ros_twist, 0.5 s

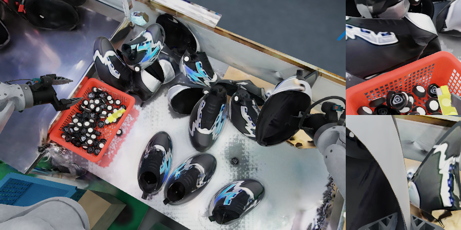R 556 -212 298, 62 23 -75, 29 -95 -6, 7. L 342 508 174, 69 -39 -61, -47 -88 3, 83. Camera 152 15 992, 31 16 -94, 45 -89 0

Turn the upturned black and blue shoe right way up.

right_twist: {linear: {x: -0.132, y: -0.003, z: -0.022}, angular: {x: 0.04, y: 0.35, z: -0.38}}
right_gripper: {position: 0.001}
left_twist: {linear: {x: 0.000, y: 0.000, z: 0.000}, angular: {x: 0.00, y: 0.00, z: 0.00}}
left_gripper: {position: 0.083}
